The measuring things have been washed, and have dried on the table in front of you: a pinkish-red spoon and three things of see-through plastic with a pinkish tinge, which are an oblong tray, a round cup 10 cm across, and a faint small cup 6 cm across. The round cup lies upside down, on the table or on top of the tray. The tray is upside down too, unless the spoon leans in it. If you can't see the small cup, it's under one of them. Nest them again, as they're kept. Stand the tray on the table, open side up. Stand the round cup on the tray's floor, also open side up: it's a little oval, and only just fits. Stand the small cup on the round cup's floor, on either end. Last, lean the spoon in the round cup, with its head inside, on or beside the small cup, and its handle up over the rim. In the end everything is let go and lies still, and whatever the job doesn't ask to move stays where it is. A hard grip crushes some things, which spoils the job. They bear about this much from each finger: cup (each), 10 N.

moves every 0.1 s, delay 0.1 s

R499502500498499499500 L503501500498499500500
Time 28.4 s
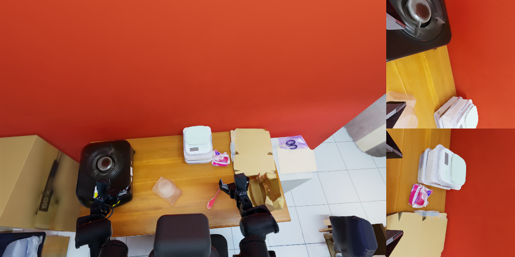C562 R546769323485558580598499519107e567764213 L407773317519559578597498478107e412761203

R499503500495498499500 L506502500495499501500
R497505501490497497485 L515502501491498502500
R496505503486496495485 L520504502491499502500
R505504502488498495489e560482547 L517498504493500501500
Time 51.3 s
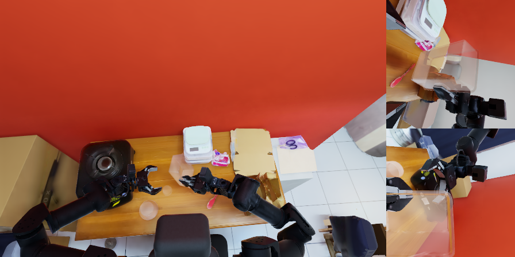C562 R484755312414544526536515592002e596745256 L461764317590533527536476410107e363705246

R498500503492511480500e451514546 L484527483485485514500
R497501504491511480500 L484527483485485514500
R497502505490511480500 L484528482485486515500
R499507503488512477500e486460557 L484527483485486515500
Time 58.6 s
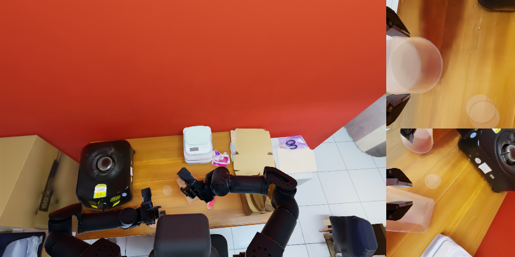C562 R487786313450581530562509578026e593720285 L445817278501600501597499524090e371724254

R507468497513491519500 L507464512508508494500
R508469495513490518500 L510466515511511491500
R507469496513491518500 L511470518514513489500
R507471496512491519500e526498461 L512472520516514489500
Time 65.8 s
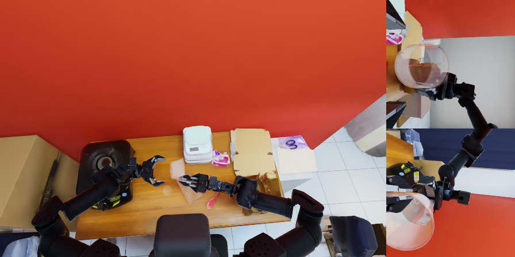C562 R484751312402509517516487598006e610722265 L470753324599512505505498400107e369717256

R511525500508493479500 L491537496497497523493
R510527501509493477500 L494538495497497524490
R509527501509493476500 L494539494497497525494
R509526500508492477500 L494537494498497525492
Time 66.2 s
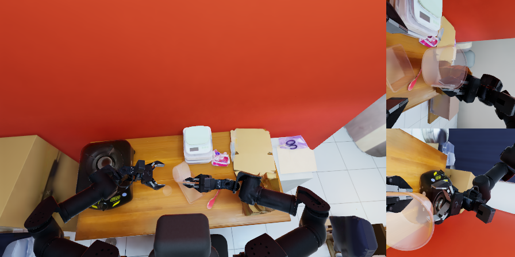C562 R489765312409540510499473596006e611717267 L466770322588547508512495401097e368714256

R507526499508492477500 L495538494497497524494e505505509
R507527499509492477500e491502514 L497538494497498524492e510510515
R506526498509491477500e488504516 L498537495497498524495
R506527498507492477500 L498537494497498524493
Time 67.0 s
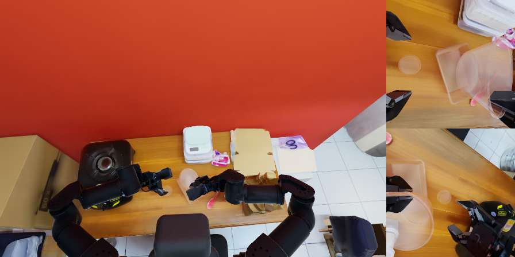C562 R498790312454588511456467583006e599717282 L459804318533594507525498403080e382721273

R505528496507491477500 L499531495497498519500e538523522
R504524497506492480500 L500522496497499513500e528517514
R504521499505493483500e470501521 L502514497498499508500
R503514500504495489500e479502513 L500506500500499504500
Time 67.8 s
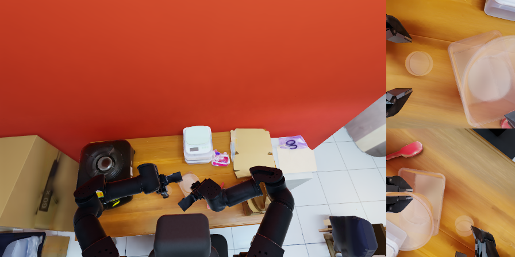C562 R502803311485597517436477573006e583717294 L458814315512599503528500404076e394728281

L500499502
hold
hold
hold
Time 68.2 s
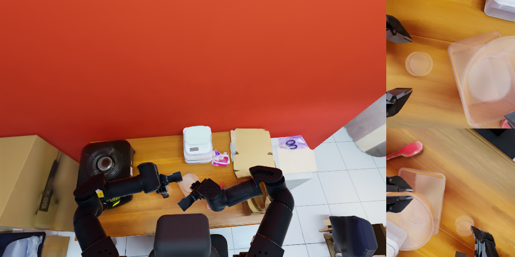C562 R501803311485597517435477573006e582717294 L458814316511599504528500404076e394727281

hold
hold
hold
hold
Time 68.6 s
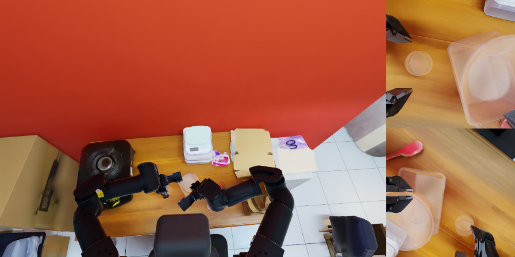C562 R501803311485597517435477573006e582717294 L458814316512599504528500404076e394727282

R499506501
R499511502498500501500
R498522500497499501500
R499526501
R499522498498500501500
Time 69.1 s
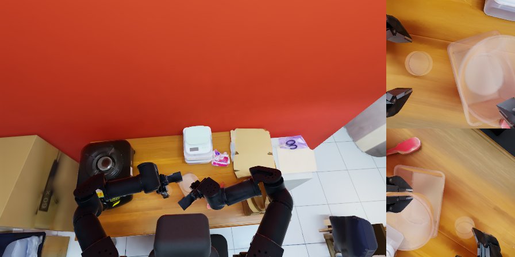C562 R501808312484597516435478573006e582719293 L458814316512599503528500404076e394727282

R499518497
R500516498
R500515499
R499511498
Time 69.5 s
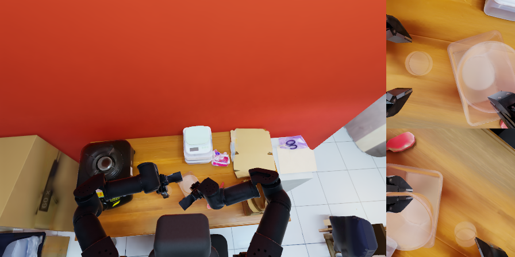C562 R501816312484598515436478573006e581723292 L458814316512599503528500404076e394727282

R499509498
R499508498
R499508498
R499508498
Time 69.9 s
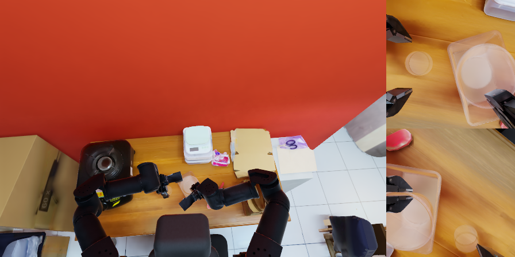C562 R501819312484598515436478573006e580724292 L458814316512599503528500404076e394727282

R499505498
R499505498
R499505499
R499504499500500500512
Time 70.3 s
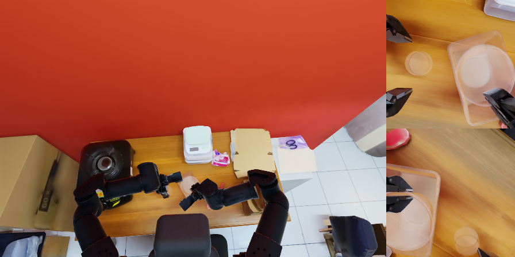C562 R501821312484598515436478573006e579725292 L458814316512599503528500404076e394727282

R499502498500500500512
R499501499500500500508
hold
hold
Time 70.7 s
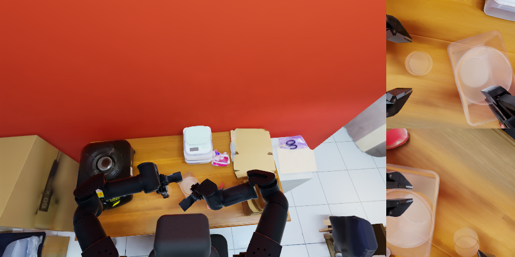C562 R501821312484598515436478573017e579726292 L458814316512599503528500404076e394727282

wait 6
R501496499 L500506501
R501492498 L500511501
R505484498 L499520501
R507478498500499500500 L500527501
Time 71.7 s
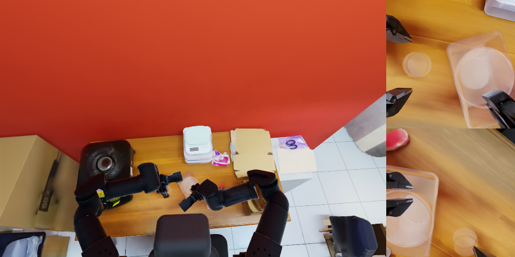C562 R501819311484598514435478573017e580724292 L458817317512599504528501404076e395727282

R517478501499497498506 L500526499
R524483503498496497506 L500521497
R519489505500497498505 L500513498
R513494504500498499500 L500509498
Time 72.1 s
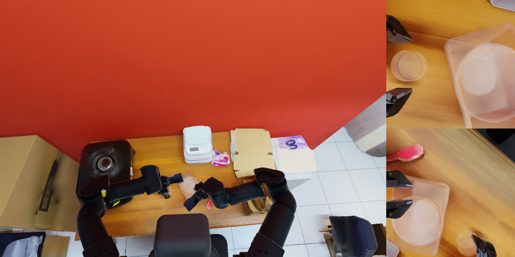C562 R508812311486598512432481571022e586718291 L459826317512599504528500404076e397730281

R511498501499498499500 L501507500e503499503
R515500503499498498507 L501505499e502498503
R515500503499497497507
R514499504499498498505
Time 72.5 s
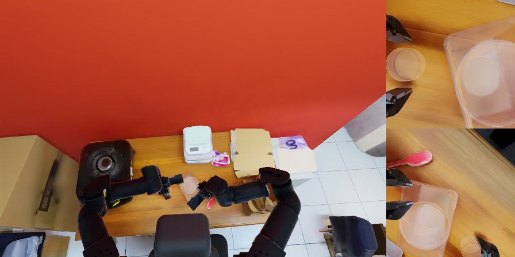C562 R512812311487599510429484569026e589715291 L459828317512599503528500404076e398731282

R511499504499498499500
R510500503
R506499502
R505499501500499499500
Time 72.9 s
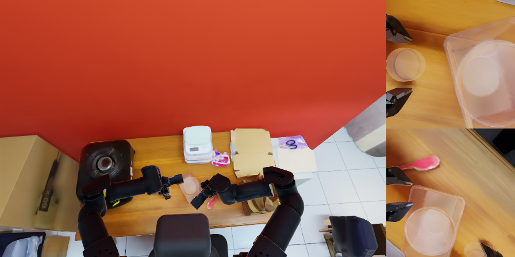C562 R516812312488599509428486567029e591713290 L459828317512599503528500404076e398730282

R505499501
R506500502
R507500502500499499500
R505499502
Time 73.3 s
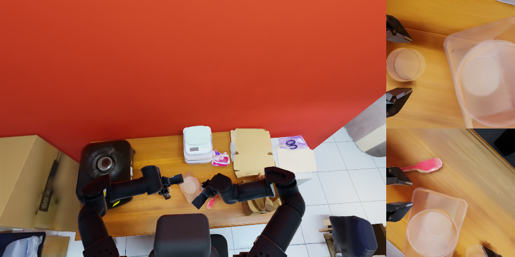C562 R518812312489599508426486566029e592713289 L459828317512599503528500404076e398730282

R503499501 L500500500500501500479
R502499501 L500500500500501500479
L500500500500500500485
hold
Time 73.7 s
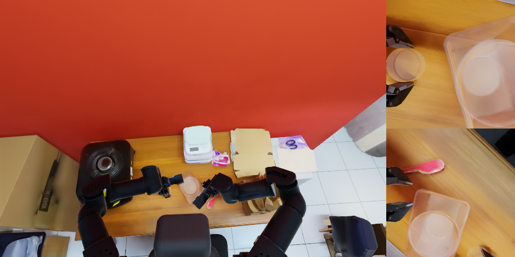C562 R519812313490599508426487566029e593712289 L459828317512599503527500404057e398730282

hold
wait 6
R505501501499499499505 L499495500
R511501502498498498505 L499490500
R526502506498496496511 L500477502
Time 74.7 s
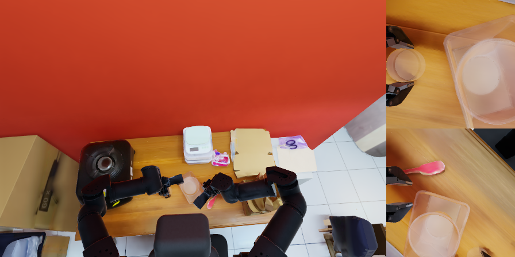C562 R520812312490599507425488565032e593711289 L459827316512599503527500404057e398730282

R536503507497493495508 L500468503
R542503509497493494512 L507462505
R542502511498494494509 L513461505
R532502508498496496508 L529469506
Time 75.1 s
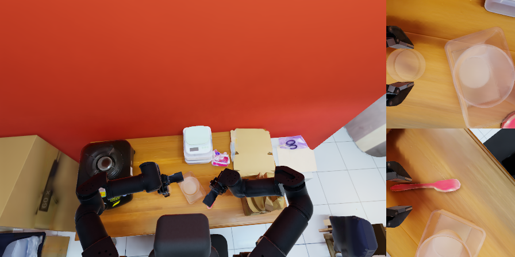C562 R535813315497600501417497556046e598707286 L461813316511599502528499404057e399727285

R522501506499497497500 L541478507
R510500504 L553490505e545504519
R503500502 L559498505e553503519
L553501507
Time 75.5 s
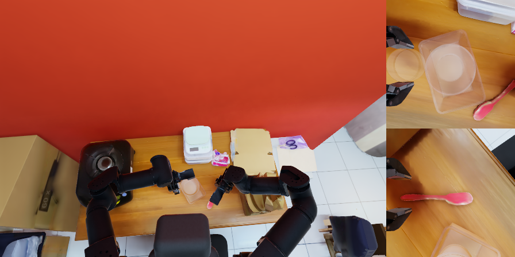C562 R540814316500600500416500554050e600705285 L480808319512599503528500404057e412728290

L545502504
L530501503
L520501502
L507501503e508490506
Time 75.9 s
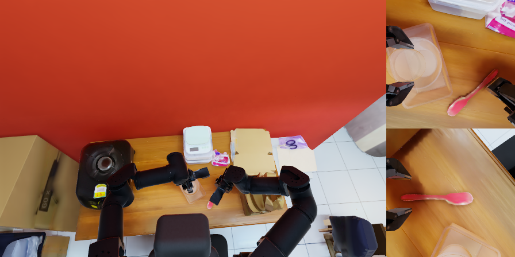C562 R540814316500600500416500554050e600705285 L494808320512599503528500404057e425728294

L502500501e502490505
L497500505
L498500503
hold
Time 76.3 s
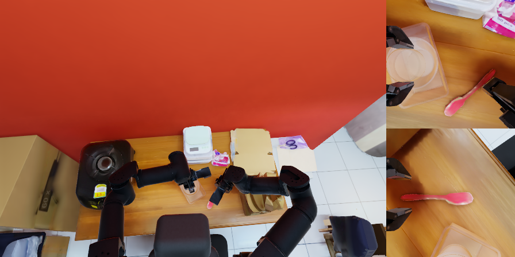C562 R540814316500600500416500554050e600705285 L495808320512599503528500404057e427726295

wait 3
L499505501
L499511502
L499521501
L499526500e505499501
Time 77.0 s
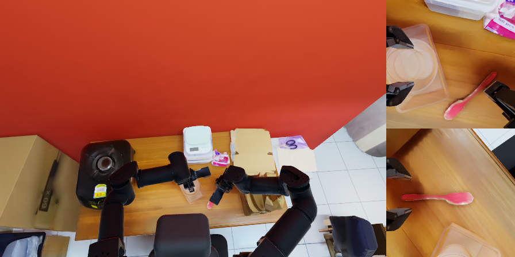C562 R540814316500600500416500554050e600705285 L494812322512599504528501404057e427726295

L500521498e505497502
L497516501
L500514500
L500514498
